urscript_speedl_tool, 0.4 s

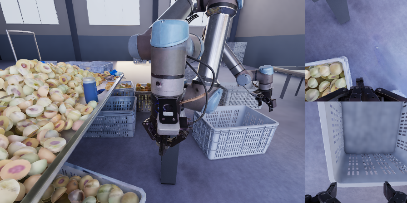R 829 448 985, 32 94 8, -15 -3 99, 88. L 33 284 333, -1 100 -1, 86 1 -52, 0. Camera 804, 0 38 93, 100 -1 0

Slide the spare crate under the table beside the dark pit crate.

speedl(in_tool([-0.114, 0.075, 0.161, 0.01, 0.42, -0.02]), a=5) # right
rq_move(0) # right
speedl(in_tool([0.000, 0.000, 0.000, 0.00, 0.00, 0.00]), a=5) # left
rq_move(255) # left
